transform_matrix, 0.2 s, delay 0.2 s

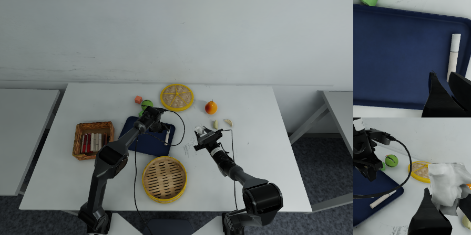R 377 -156 182, 87 43 -23, 47 -87 16, 42. L 427 62 89, 17 -3 -98, -11 -99 1, 23. Camera -103 -31 1045, 54 -1 -84, 1 -100 2
right matrix: 0.134 0.472 0.871 0.377 0.248 -0.867 0.432 -0.156 0.959 0.158 -0.233 0.182; gripper: 0.042
left matrix: 0.978 -0.115 0.172 0.427 -0.111 -0.993 -0.033 0.062 0.175 0.013 -0.985 0.089; gripper: 0.023

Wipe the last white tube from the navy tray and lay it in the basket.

right matrix: 0.135 0.472 0.871 0.377 0.249 -0.867 0.431 -0.156 0.959 0.159 -0.234 0.182; gripper: 0.038
left matrix: 0.975 -0.133 0.177 0.430 -0.132 -0.991 -0.020 0.028 0.178 -0.004 -0.984 0.067
